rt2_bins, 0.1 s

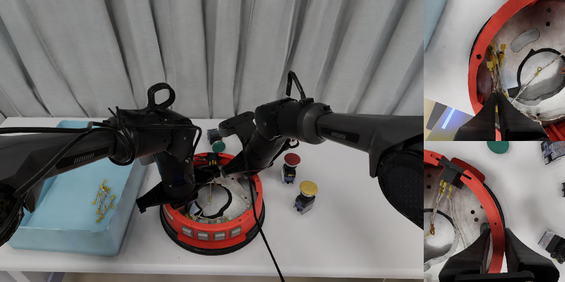R 452 -101 62, 32 12 -94, 47 -88 5, 18. L 346 42 69, 9 -2 -100, 48 -88 6, 2. Camera -2 -16 552, 75 0 -66, -1 -100 -1

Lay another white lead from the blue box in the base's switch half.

0 128 128 128 128 128 128 223 129 127 129 128 128 128 255
